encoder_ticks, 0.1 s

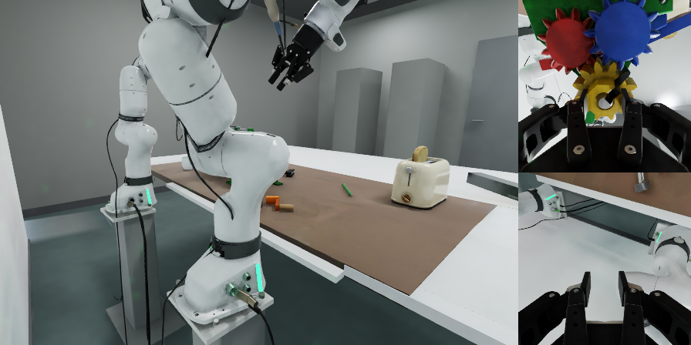R joints 19 -43 -19 -123 20 61 5, 203 -326 415, -41 46 -79, 6 -85 -52, 36. L joints 7 2 -7 -145 -85 85 -22, 405 170 190, -4 -100 1, 98 -3 19, 43. Camera -346 -914 327, 62 75 -22, 77 -64 0
2266,1563,1833,652,2277,2747,2110,36,2130,2072,1965,394,1084,3019,1802,43

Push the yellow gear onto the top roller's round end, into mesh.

2220,1600,1821,644,2345,2722,2232,36,2120,2058,1955,390,1081,3033,1798,3
